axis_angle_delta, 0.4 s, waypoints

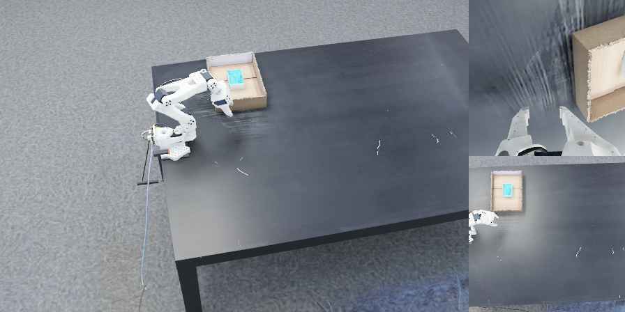R 165 57 82, 43 16 -89, 21 94 27, 31. Camera 8 -932 1066, 11 63 -77, 99 -17 0

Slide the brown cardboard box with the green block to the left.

position: 0.0 -0.3 0.0; rotation: 0.32 -0.80 -0.50 0.9; gripper: 3.2
